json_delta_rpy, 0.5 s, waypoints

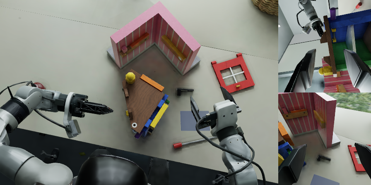R 304 -169 170, 84 46 -28, 48 -88 1, 79. L 211 81 146, 3 -100 -2, 19 3 -98, 45. Camera 77 -32 936, 25 5 -97, 20 -98 0

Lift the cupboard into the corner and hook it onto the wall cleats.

{"right": {"position": {"x": 0.1, "y": 0.1, "z": -0.1}, "grip": 0.96}, "left": {"position": {"x": -11.2, "y": -2.4, "z": 8.7}, "rotation": {"roll": 2.3, "pitch": -2.9, "yaw": -0.4}, "grip": 0.53}}
